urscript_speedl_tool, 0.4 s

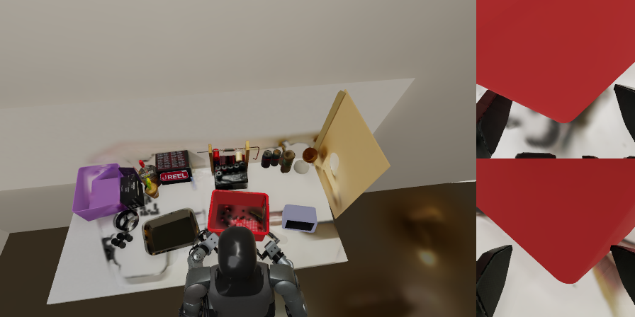R 124 1189 318, -64 16 75, 75 -11 66, 82. L -72 1192 330, 49 52 70, 70 25 -67, 82. Camera 1227, 2 84 54, 100 -2 0

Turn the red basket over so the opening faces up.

speedl(in_tool([-0.012, -0.004, 0.000, 0.03, -0.07, 0.06]), a=5) # right
rq_move(0) # right
speedl(in_tool([-0.010, 0.005, 0.003, -0.03, -0.10, -0.05]), a=5) # left
rq_move(0) # left
